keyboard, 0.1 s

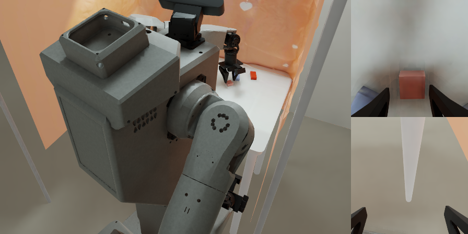R 241 1104 749, 40 61 68, 86 0 -51, 89. L 269 887 1268, 6 99 -12, -93 1 -37, 46. Base. Head 22 52. Camera 912, 0 67 74, 100 0 0

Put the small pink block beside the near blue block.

L> a1 f2 s1 x4
